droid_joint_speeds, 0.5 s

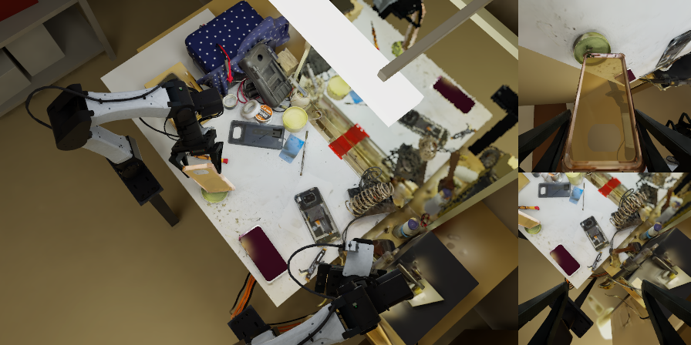R joints -11 73 83 -83 -25 -53, 250 -289 258, 33 36 -87, 71 -70 -2, 97. L joints -17 75 49 -66 45 -63, 149 138 137, -22 -67 -70, 76 -57 31, 87. Camera 22 -255 1338, 19 24 -95, 79 -62 0

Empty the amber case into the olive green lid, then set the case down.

[0.00, 0.00, 0.00, 0.00, 0.00, 0.00, 0.00, 0.35, 0.37, -0.02, -0.25, 0.26, 0.53, 0.18]
